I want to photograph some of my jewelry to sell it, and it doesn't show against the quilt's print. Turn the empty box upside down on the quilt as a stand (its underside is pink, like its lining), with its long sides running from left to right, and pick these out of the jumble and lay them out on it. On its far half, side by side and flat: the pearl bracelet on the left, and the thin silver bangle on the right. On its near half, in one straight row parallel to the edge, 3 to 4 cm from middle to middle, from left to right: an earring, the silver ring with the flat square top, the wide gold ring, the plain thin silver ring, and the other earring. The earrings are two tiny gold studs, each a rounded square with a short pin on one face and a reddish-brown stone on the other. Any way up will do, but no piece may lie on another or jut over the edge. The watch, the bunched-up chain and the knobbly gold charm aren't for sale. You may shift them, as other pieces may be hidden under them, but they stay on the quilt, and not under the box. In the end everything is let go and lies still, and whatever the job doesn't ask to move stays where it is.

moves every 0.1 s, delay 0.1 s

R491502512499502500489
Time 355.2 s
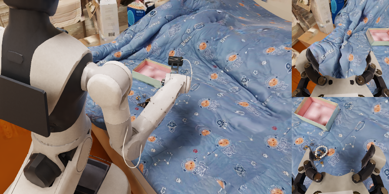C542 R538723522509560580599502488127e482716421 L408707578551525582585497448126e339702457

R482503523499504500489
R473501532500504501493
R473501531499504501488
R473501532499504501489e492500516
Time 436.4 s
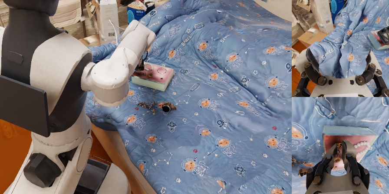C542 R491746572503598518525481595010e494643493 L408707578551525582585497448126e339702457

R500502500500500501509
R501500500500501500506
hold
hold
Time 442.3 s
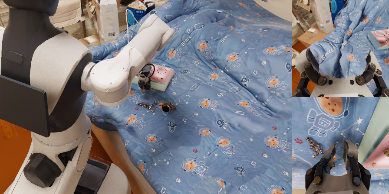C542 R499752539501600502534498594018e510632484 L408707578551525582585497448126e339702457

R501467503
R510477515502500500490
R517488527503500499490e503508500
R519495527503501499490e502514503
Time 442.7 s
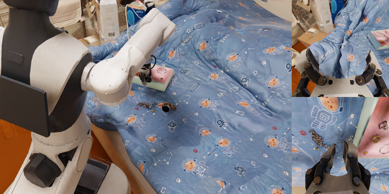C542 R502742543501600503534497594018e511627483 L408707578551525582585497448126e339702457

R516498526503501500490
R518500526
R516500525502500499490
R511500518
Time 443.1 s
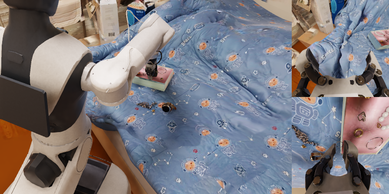C542 R510741553502600506534494594018e510633484 L408707578551525582585497448126e339702457

R507502514502500499490
R506505512
R505506510
R504505508
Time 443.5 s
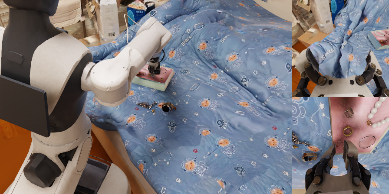C542 R513743558503600508534492594018e508638487 L408707578551525582585497448126e339702457

R503503507501501500490
R503503507
R503503506
R502503506501500500490
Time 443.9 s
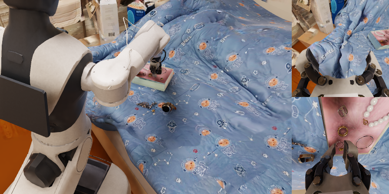C542 R515744560504600508535491593018e507641488 L408707578551525582585497448126e339702457

R502502506
R500501504
hold
hold
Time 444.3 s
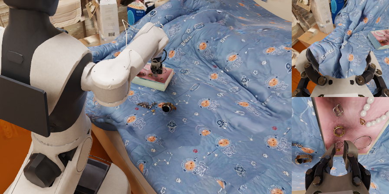C542 R516745562504600509535490593018e506643488 L408707578551525582585497448126e339702457

hold
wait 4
R500502499
R500505498500499501490
R500505498
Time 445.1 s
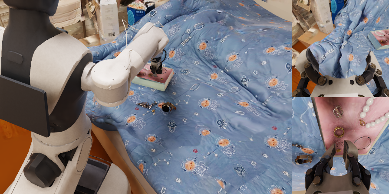C542 R515745562503600509534490593018e506643488 L408707578551525582585497448126e339702457

R501504498
R502502499500500500514
R502501499500500500509
R502501499500501500506
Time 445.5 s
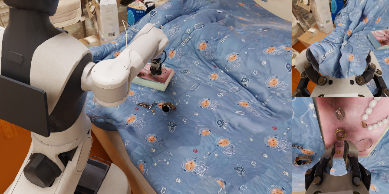C542 R515746562502600509533491594024e506644488 L408707578551525582585497448126e339702457

R502501499
R502500499
R502500499
R502490499
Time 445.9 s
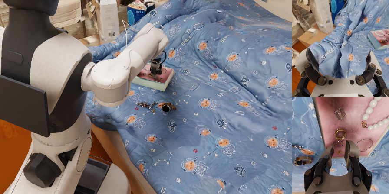C542 R515747562502600509534491594027e506643488 L408707578551525582585497448126e339702457

R502480499
R501466500501503502511
R499460500502506505511
R499465499502509508526
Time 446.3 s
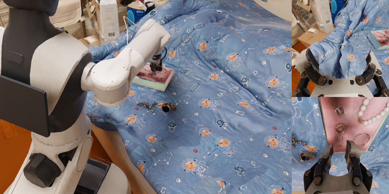C542 R515736561499600510538491592036e509637486 L408707578551525582585497448126e339702457

R498474498502512510521
R498480497502513511532
R498480497502513511522
R498480497502513510532
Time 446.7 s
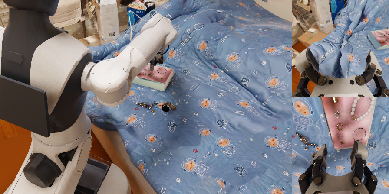C542 R513728561487598513553495585068e514631482 L408707578551525582585497448126e339702457

R497480497502512510521
R498487498502507506513
R501495499
hold
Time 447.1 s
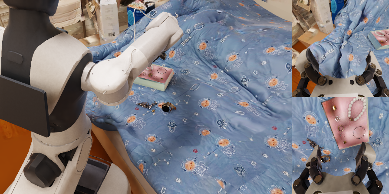C542 R512722560479596518564500577094e518628478 L408707578551525582585497448126e339702457

hold
hold
hold
hold
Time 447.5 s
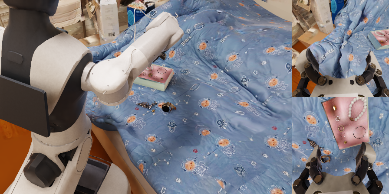C542 R512722560479596518564500577095e518627478 L408707578551525582585497448126e339702457

hold
hold
hold
hold
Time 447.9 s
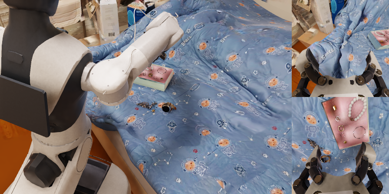C542 R512722560479596518564500577095e518627477 L408707578551525582585497448126e339702457

hold
hold
hold
hold
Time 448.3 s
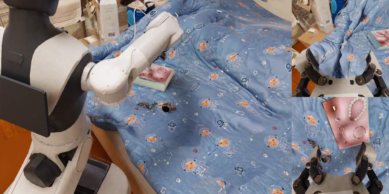C542 R512722560479596518564500577095e518627477 L408707578551525582585497448126e339702457

done
